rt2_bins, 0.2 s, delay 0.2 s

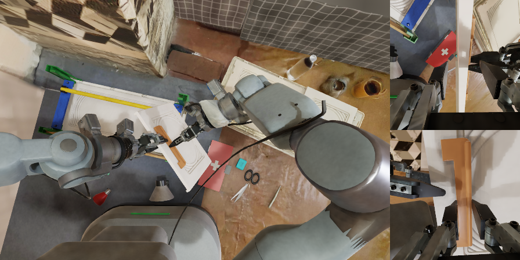R 318 -116 430, -46 76 -45, 32 -33 -89, 20. L 319 -79 454, 10 -46 -88, 47 -76 45, 44. Camera 303 -199 1137, 9 2 -100, 0 -100 -2

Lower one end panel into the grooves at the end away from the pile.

0 128 128 128 128 128 128 255 128 129 128 128 128 128 255
